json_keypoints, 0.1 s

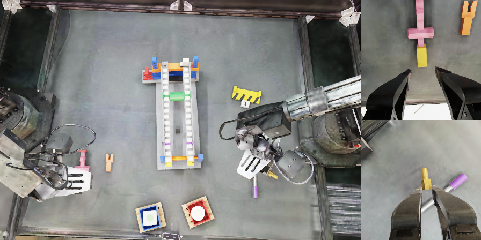R -120 -258 51, -35 -48 -80, -81 59 1, 12. L -177 264 57, 5 0 -100, 4 -100 1, 35. Camera -209 -11 784, 29 0 -96, 3 -100 1
{"right": {"points": [-77.5, -199.9, 147.5, -106.9, -266.9, 51.0, -132.8, -248.2, 51.2]}, "left": {"points": [-182.7, 264.7, 177.2, -175.6, 236.7, 57.5, -177.9, 291.7, 57.2]}}

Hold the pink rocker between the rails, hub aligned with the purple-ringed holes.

{"right": {"points": [-77.4, -199.7, 147.7, -111.6, -263.3, 51.3, -127.8, -251.6, 51.4]}, "left": {"points": [-181.9, 263.6, 160.4, -174.5, 236.7, 40.5, -176.9, 291.7, 40.6]}}
